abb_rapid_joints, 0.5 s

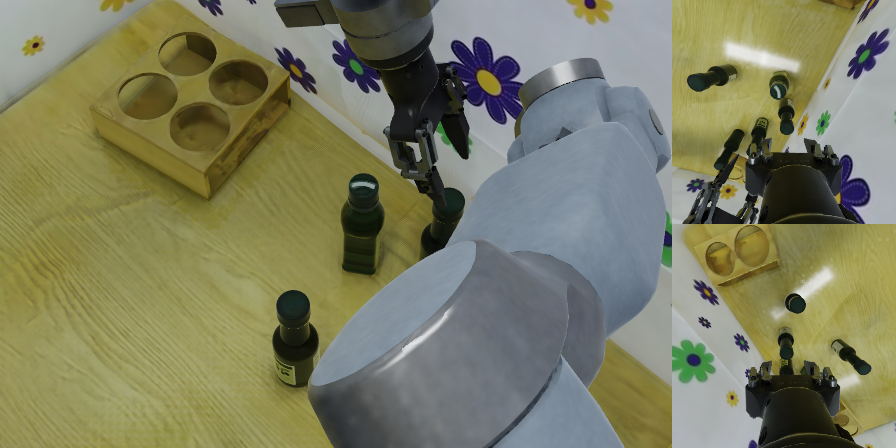R joints 66 69 -125 78 -84 30 38, 587 -161 183, 13 22 -97, -87 50 0, 62. L joints -47 -83 96 -56 96 -40 -40, 641 -63 184, 12 -36 -93, 94 34 -1, 61. Camera 123 -395 1065, 39 36 -85, 68 -73 0
T_ROB_R: MoveAbsJ [65.6,68.7,-125.1,78.0,-83.8,29.7,38.2], vmax, fine, tool0;
T_ROB_R: g_MoveTo 61.9;
T_ROB_L: MoveAbsJ [-46.5,-82.6,95.9,-55.8,95.6,-40.4,-40.2], vmax, fine, tool0;
T_ROB_L: g_MoveTo 61.4;

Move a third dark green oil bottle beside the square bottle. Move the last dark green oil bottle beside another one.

T_ROB_R: MoveAbsJ [63.6,69.0,-125.4,77.6,-83.4,28.4,36.9], vmax, fine, tool0;
T_ROB_R: g_MoveTo 62.3;
T_ROB_L: MoveAbsJ [-44.9,-82.8,96.3,-55.8,95.7,-39.3,-38.7], vmax, fine, tool0;
T_ROB_L: g_MoveTo 62.2;
